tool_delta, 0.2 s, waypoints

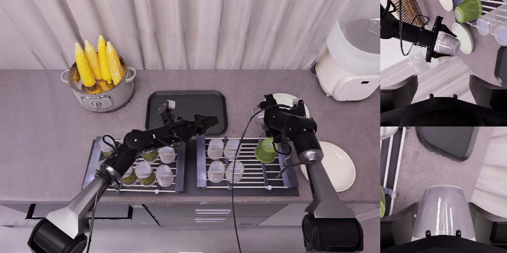R 251 703 464, -15 74 65, -25 -67 70, 70. L 40 599 365, 85 29 44, -43 87 26, 85. Camera 859, -1 86 51, 100 1 0

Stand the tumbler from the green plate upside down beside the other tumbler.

R552511481490526538488 L499499503499498501501
